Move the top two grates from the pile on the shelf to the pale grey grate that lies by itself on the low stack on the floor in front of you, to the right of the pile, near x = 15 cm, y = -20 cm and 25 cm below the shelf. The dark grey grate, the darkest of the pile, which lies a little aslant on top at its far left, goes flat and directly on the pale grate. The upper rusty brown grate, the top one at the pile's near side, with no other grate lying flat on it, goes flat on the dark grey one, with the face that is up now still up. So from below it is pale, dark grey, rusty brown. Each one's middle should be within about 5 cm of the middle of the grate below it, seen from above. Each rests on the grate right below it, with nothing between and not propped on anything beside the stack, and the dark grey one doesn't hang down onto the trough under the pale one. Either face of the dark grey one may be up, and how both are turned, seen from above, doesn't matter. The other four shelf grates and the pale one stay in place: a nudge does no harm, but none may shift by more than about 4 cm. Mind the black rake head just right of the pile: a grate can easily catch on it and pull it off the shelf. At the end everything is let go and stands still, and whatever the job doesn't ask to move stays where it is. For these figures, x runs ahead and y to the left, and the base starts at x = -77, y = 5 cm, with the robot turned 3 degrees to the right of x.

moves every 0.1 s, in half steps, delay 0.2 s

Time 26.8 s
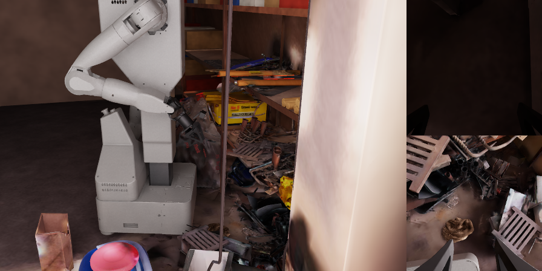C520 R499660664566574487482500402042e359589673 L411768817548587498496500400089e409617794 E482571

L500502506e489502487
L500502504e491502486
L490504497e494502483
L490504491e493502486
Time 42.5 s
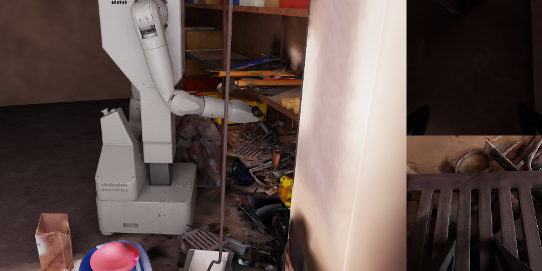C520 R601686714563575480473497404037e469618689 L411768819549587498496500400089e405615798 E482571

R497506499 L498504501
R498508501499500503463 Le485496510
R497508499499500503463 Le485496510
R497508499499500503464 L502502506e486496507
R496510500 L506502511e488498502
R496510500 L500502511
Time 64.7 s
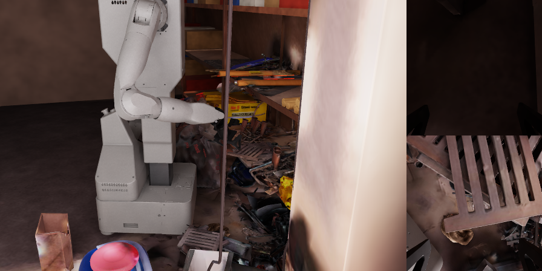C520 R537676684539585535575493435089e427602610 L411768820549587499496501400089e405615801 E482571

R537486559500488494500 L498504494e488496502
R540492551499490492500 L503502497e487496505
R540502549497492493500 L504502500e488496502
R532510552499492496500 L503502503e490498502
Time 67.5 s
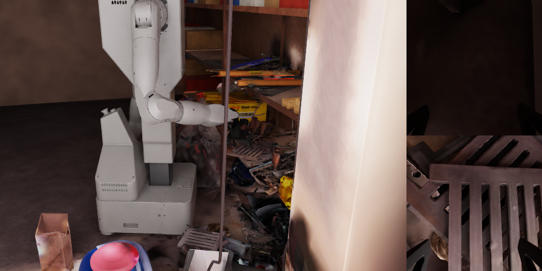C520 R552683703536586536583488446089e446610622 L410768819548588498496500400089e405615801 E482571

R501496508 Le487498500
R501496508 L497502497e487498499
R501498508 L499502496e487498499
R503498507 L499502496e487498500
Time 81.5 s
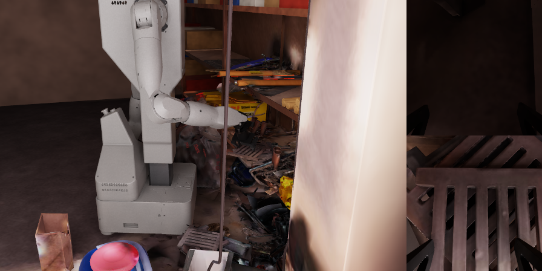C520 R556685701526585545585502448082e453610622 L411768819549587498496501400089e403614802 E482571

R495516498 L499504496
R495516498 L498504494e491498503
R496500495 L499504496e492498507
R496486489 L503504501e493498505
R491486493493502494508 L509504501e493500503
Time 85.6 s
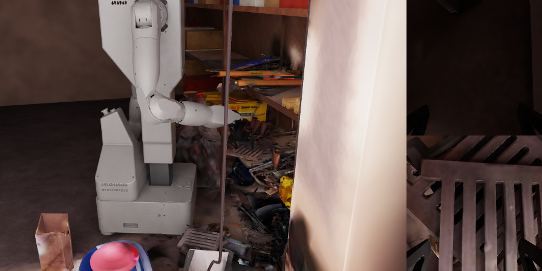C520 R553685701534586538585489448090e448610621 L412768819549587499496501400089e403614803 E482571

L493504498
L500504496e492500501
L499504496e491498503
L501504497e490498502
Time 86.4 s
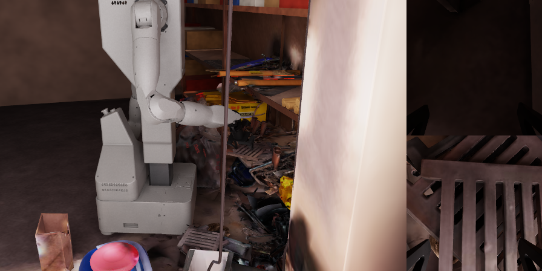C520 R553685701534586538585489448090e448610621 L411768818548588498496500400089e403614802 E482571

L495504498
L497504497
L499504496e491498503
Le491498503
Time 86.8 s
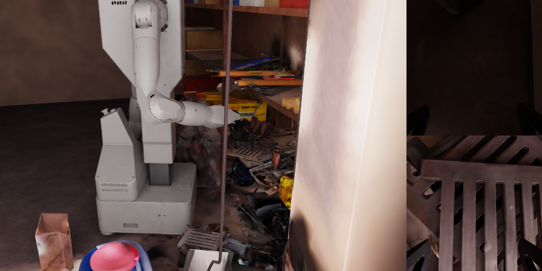C520 R553685701534586538585489448090e448610621 L410768819548588498496500400089e403614803 E482571

L504504499e491498503
L506504500e490498502
L504502499e490498502
L502502499e488498502
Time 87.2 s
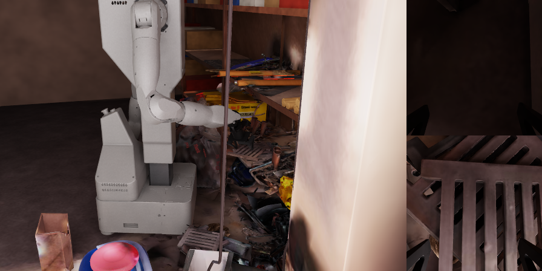C520 R553685701534586538585489448090e448610621 L410768817548588498496500400089e403614803 E482571

L496502500
L492504496
L495504498
L499504498e488498502
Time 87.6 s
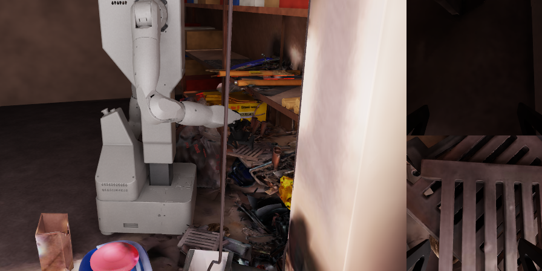C520 R553685701534586538585489448090e448610621 L411768819548587498496500400089e403614803 E482571

L503502497e489498504
L501502497e489498504
L500504496
L496504495
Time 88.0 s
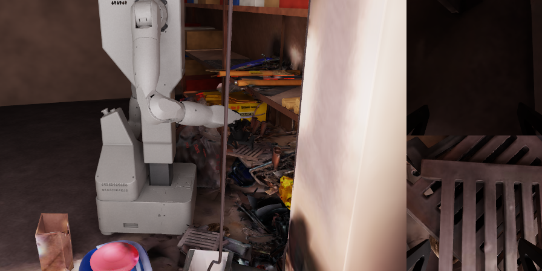C520 R553685701534586538585489448090e448610621 L411768818549587498496500400089e403614803 E482571

L497504499e490498502
L502504499e493498503
L504504500e491498503
L506502500e490498502
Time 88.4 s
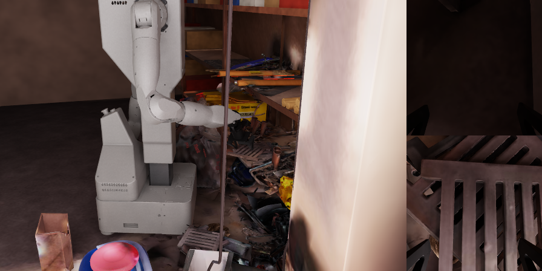C520 R553685701534586538585489448090e448610621 L410768818548588498496500400089e403614803 E482571

L504502499e490498502
hold
L492504496
L497504497
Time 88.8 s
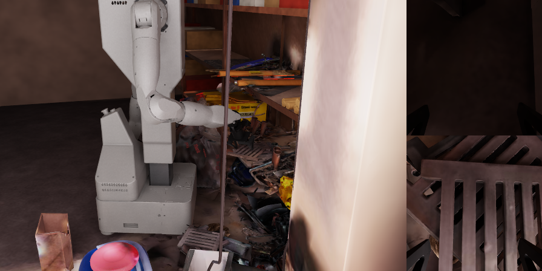C520 R553685701534586538585489448090e448610621 L412768819549587498496500400089e403614803 E482571

R507504495 L499504496e492498507
R512504493501500497500 L499504496e492498507
R515504490 L504504500e491498505
R515504490 L509502501e491498503
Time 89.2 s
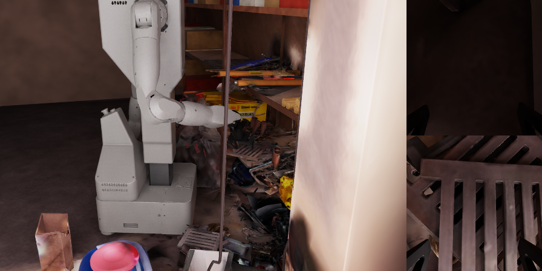C520 R554685701535586538585489448090e448610621 L409768817547588497495499400089e403614803 E482571

R514502491500500500494 L507502502e491498503
R509502495500500500494
R506504498503500503500 L492504496
R509508495505502507500 L495504498
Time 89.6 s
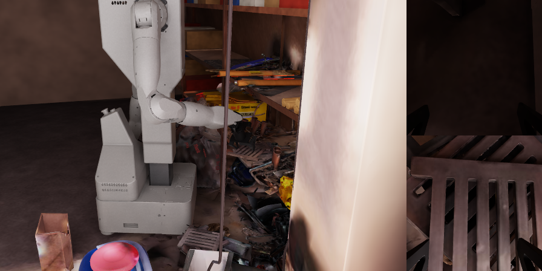C520 R555686700534586539585490448084e450610621 L412768819549587498496501400089e403614803 E482571

R507512495506502511500 L497504497e491498503
R506512498506502511500 L502504495e489496506
R502512499506502511500 L506502498e489498504
R499512503506500511500 L506502500e491498503
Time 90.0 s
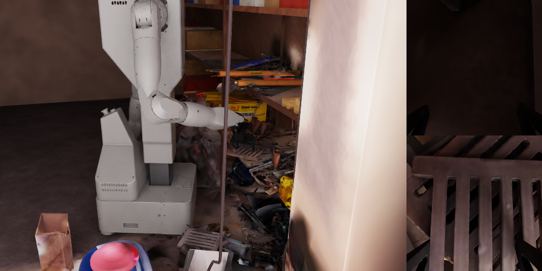C520 R555687700529586542585497448084e451610622 L409768818547588498496500400089e403614803 E482571

R499508503505500507500
R502506499 L494504496
R502504499 L497504499
Le493498503
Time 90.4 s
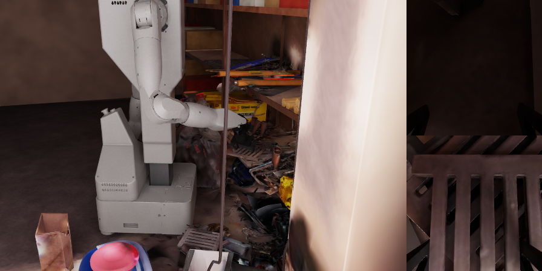C520 R555688700525586544585502448084e452610622 L411768819549587498495500400089e403614804 E482571

L500504496e491498503
L506504498e491498503
L506502500e490498502
L504502499e490498502
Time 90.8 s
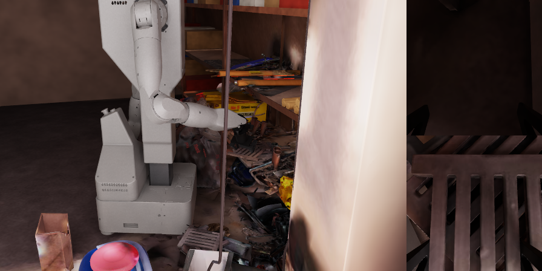C520 R555688700525586544585503448084e452610622 L410768818548588498496500400089e403614803 E482571

hold
L492504495
L497504497
L500504496e493498503
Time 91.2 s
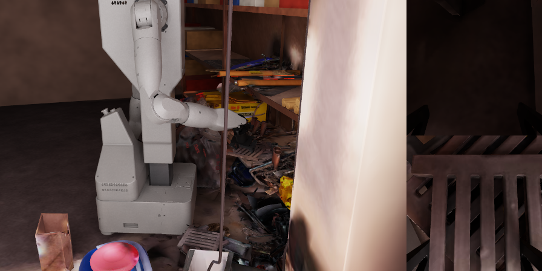C520 R555688700525586545585503448084e452610622 L411768819549587498496500400089e403614804 E482571

L499504496e491498503
Le491498503
L506504500e492498501
L506502498e490498502
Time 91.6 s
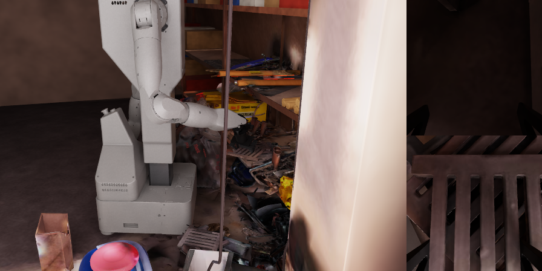C520 R555688700525586545585503448084e452610622 L409768818548588498496500400089e403614803 E482571

L499502498e488498502
L493502494
L494504496
L497504497
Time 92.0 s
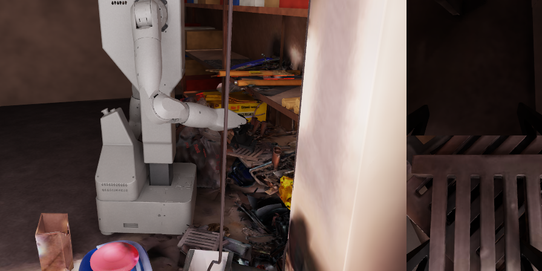C520 R555688700525586545585503448084e452610622 L411768819549587499496501400089e403614803 E482571

L500504494e491498503
L500504496e491498503
L502504499e491498503
L506504500e491498503
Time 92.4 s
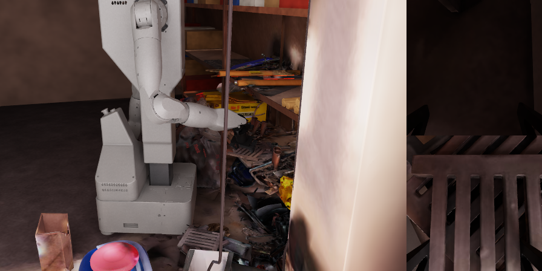C520 R555688700525586545585503448084e452610622 L410768818548588498496500400089e403614803 E482571

L506502498e490498502
L501502497e488498502
L495502498
L494504496
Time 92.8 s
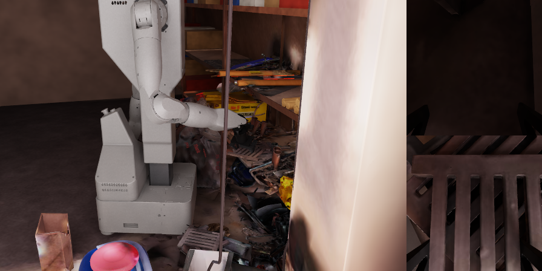C520 R555688700525586545585503448084e452610622 L412768819549587498496501400089e403614803 E482571

L499504496
L499504496e490498502
L500504496e490498502
L501504497e491498503
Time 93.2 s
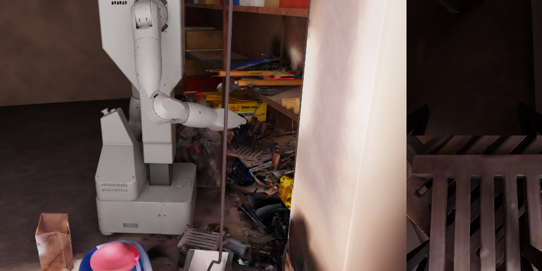C520 R555688700525586545585503448084e452610622 L410768819548588498496500400089e403614804 E482571

L502504499e491498503
L504504499e490498502
L504502499e488498502
L501502497e488498502
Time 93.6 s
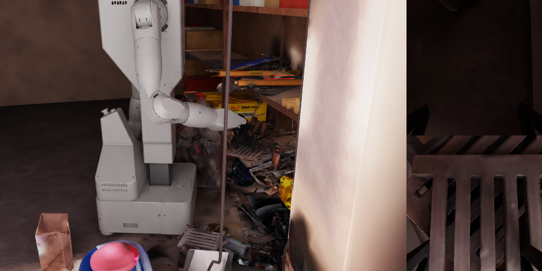C520 R555688700525586545585503448084e452610622 L410768818548588498496500400089e403614803 E482571

L495502498
L492504495
L495504493
L499504492e490498502
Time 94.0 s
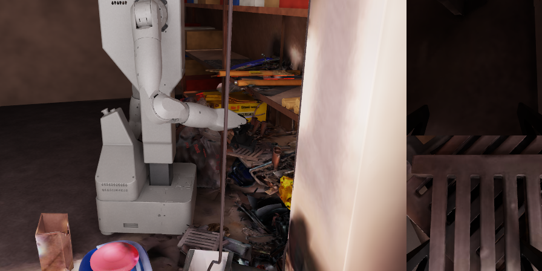C520 R555688700524586545585503448084e452610622 L411768820549587499496501400089e403614804 E482571

L500504496e489498504
Le491498503
L504504499e490498502
L506504498e490498502
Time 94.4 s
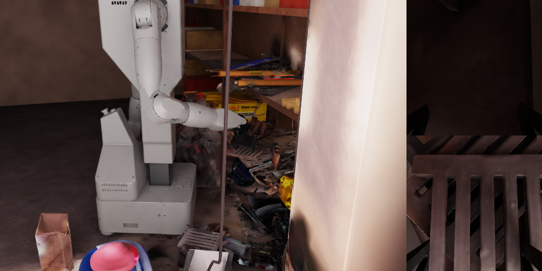C520 R555688700524586545585503448084e452610622 L409768818548588498496500400089e403614803 E482571

L503504497e488498502
L501502497e489498504
L503502497e489498504
hold
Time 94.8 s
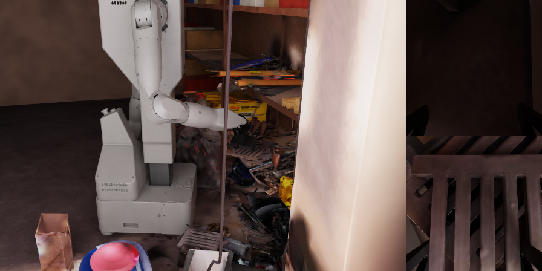C520 R555688700524586545585503448084e452610622 L410768818548588498496500400089e403614803 E482571

L495504498
L495504498
L499504498e493498503
Le491498503
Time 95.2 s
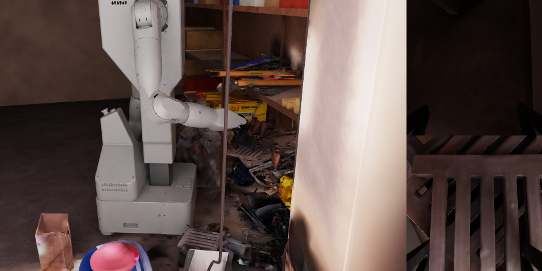C520 R555688700524586545585503448084e452610622 L410768819548588498496500400089e403614803 E482571

Le491498503
L501504497e490498502
L501504497e490498502
L504504499e490498502
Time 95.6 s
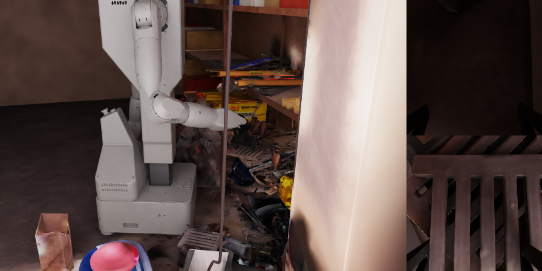C520 R555688700524586545585503448084e452610622 L410768818548588498496500400089e403614803 E482571

L504502499e489498504
L503502497e488498502
L499502496
L492504496
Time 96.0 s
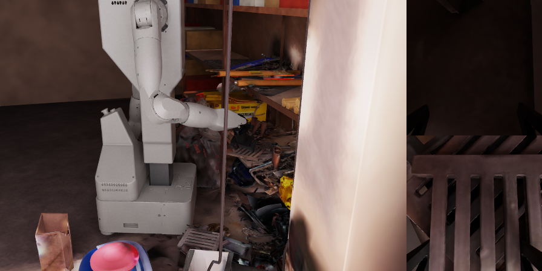C520 R555688700524586545585503448084e452610622 L411768818548587498496500400089e404614803 E482571

L492504496
L499504496e491498503
L500504496e489498506
Le491498503
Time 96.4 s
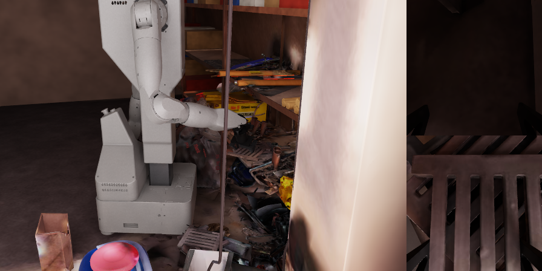C520 R555688700524586545585503448084e452610622 L410768819548588498496500400089e403614803 E482571

L506504500e491498503
L504504500e491498503
L504504499e491498503
L504502500e489498504
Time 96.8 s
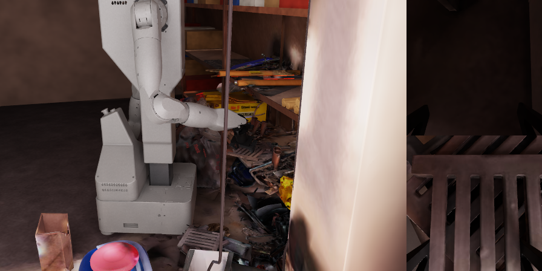C520 R555688700524586545585503448084e452610622 L410768817548588498496500400089e403614803 E482571

L504502500e488498502
hold
L494502496
L494502496
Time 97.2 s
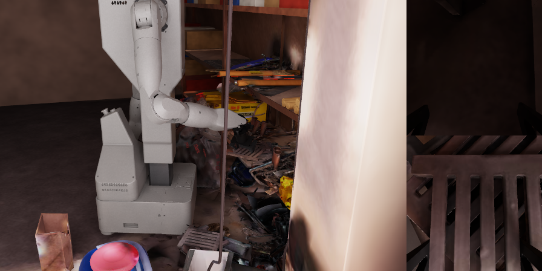C520 R555688700524586545585503448084e452610622 L411768819549587499496501400089e404614803 E482571

L495504498
L497504499
L500504496e492500501
Le491498503
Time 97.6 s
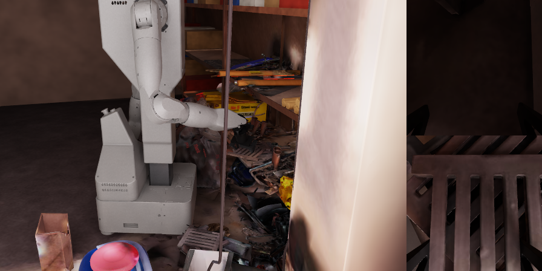C520 R555688700524586545585503448084e452610622 L410768819548588498496500400089e403614803 E482571

Le491498503
R500498500 Le495498508
R502492499 L502504499e495498508
R500494500500500500460 L505504502e494500507
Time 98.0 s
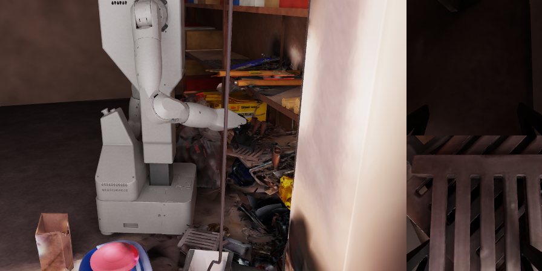C520 R555688700524586545585503448084e452610622 L409768818548588498496500400089e403614803 E482571

R500496500500500500460 L512502504e493500505
R501496502500500500460 L508502504e491498505
R501496502500500500460 L496502501
R500496500500500500460 L492504496
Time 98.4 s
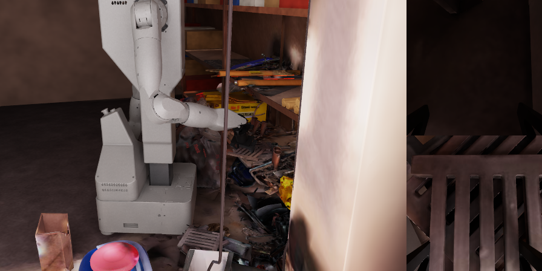C520 R555688700525586544585503447081e452610622 L412768819549587498496501400089e404614804 E482571

R505478502502500499490 L496504495
R511458507504500499490 L499504496e491498503
R498440507505500496490 L500504496e491498505
R489426506507498491490 L503504497e491498503
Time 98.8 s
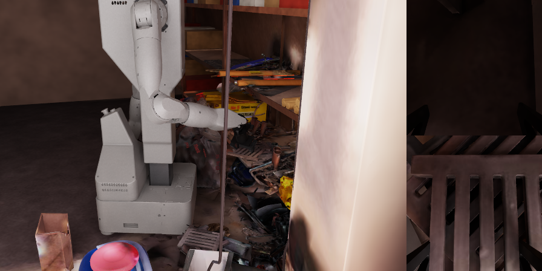C520 R554688700524587543584504447081e451609621 L410768819548588498496500400089e404614804 E482571

R473426497508500488490 L504502500e491498503
R462432489508502488490 Le491498503
R465448487505502490490
R464464477505506492490 L492502495
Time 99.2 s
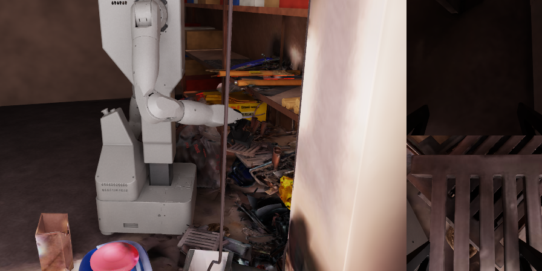C520 R548680697527586544583502445081e444607616 L412768819549587499496501400089e404614804 E482571

R468470461505512492490 L494502496
R470466454505514490490 L497504497
R478468474504506494490 L499504498
R481474473504508494490 L503504497e491498505
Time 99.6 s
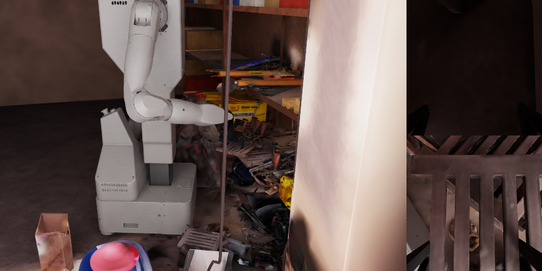C520 R539679689530586542579502439081e434604611 L411768819548587499496501400089e403614804 E482571

R486474463505514492490 L505502496e492498507
R483472453507516489490 L506502500e491498505
R485476471505510492490e465476475 L505502502
R480482469504510494490
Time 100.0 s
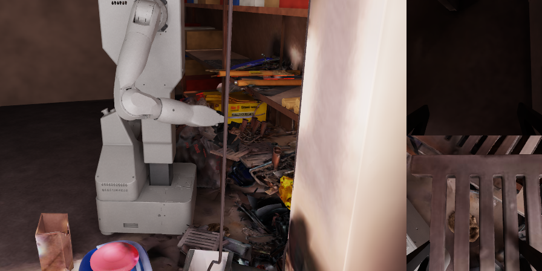C520 R533679678535585538572501430081e423600607 L410768818548587498496500400089e403614804 E482571

R482476464505512492490
R486474450502516489490 L501504502
R490478467501510491490 L501504502
R486488469504510494490 Le493498503
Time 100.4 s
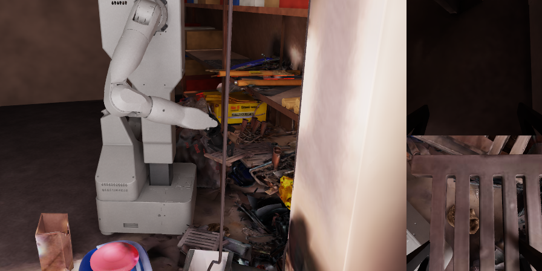C520 R526680667539586534564501423081e414595604 L410768818548587498496500400089e403614804 E482571

R486490467506512493490 L504502499e491498505
R484494452504516492490 L506502500e491498505
R493494464502512493490
R493502470502512493490
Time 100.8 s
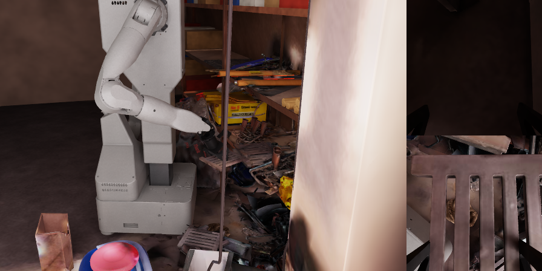C520 R520683658542586529556501417081e407591603 L411768818549587498496500400089e403614804 E482571

R495506470504514492490 L496504500
R495510457501516491490 L497504499
R499506468502512493490 L500504496e491498505
R500514477502510495490 Le490496508
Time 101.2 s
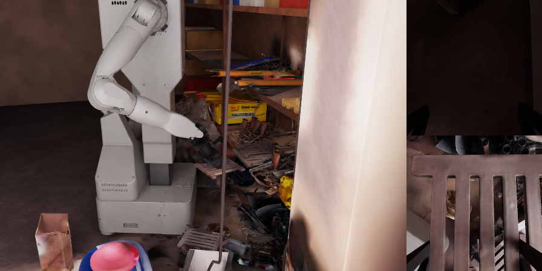C520 R514689648544586524546501411081e401590604 L410768819548588498496500400089e403614804 E482571

R504518475504512492490 L506502500e491498505
R508524463501516491490 L510502503e491498505
R511514472500512494490
R508520480502510495490 Le491498503
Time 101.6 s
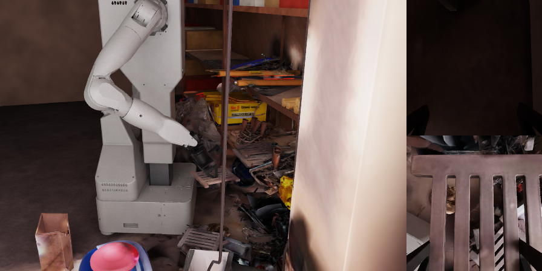C520 R510697641545587519538501407081e397590607 L411768818548588498496500400089e404614804 E482571

R511526479502510493490 Le491498503
R512536468500514494490 Le490498502
R516520475500510494490 L501502497e492498501
R520518480501510491490 L501502497e491498503
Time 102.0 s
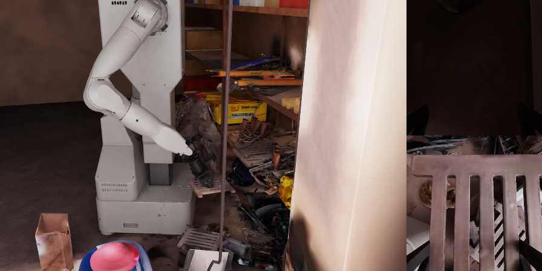C520 R505706636544588516531502405081e396592610 L410768818548588498496500400089e404614804 E482571

R525524476501512491490e504526528
R523536464499514492490
R522522473497510493490
R519522482500508494490
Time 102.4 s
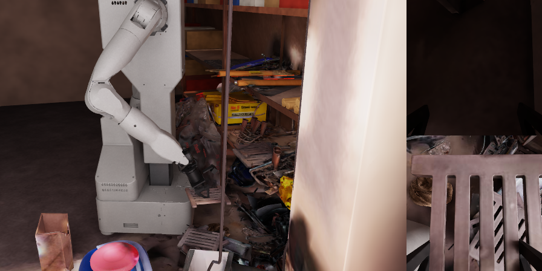C520 R502717628544589510520501402081e396597616 L410768818548588498496500400089e403614804 E482571

R521528477500510494490
R523540464499512492490
R524524472499510492490
R524526478500508494490
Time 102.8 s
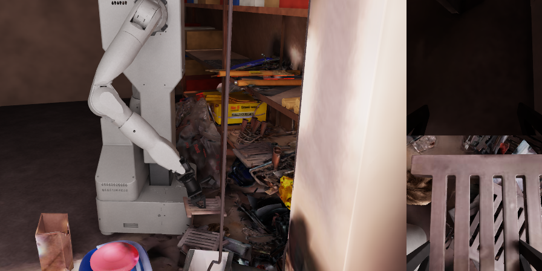C520 R499727624543590507513501401081e398601621 L411768818548587498496500400089e403614804 E482571

R528536483502508493490
R530548478499508492490
R532528482499506492490
R534530487499504492490
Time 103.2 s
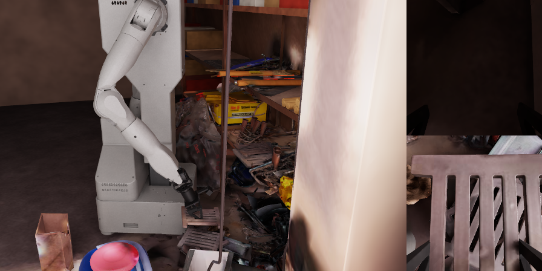C520 R496738619543590504507501400081e402606625 L410768818548587498496500400089e403614804 E482571

R534540489499502492490
R536546489497502493490
R537528495499500492490
R539516496501500491490
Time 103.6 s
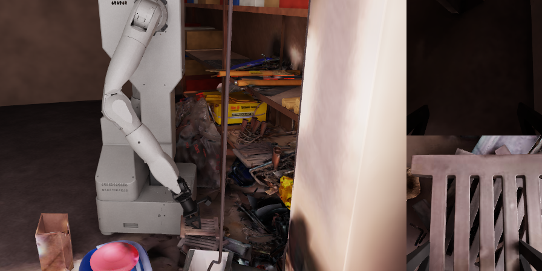C520 R495749617542591502504500400081e409611630 L410768818548588498496500400089e403614804 E482571

R540514494498498490490
R539504490497498491490
R535502496499500492490
R533504498499500492490
